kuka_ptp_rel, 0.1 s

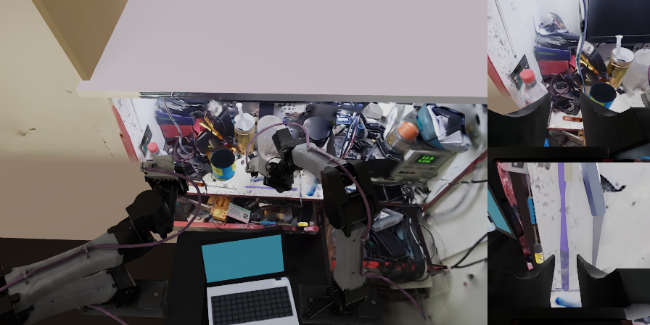R joints 21 120 83 -46 -17 -66, 368 -147 161, 1 33 -94, 100 -4 0, 30. L joints -50 57 31 27 -52 3, 297 167 413, 100 4 1, 4 -100 -3, 40. Camera -97 -42 1051, 54 3 -84, 3 -100 -1

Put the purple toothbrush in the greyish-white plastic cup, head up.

R: PTP_REL {A1 -0.12, A2 0.07, A3 0.11, A4 -0.13, A5 -0.14, A6 -0.18}
R: GRIP(0.0)
L: GRIP(39.8)
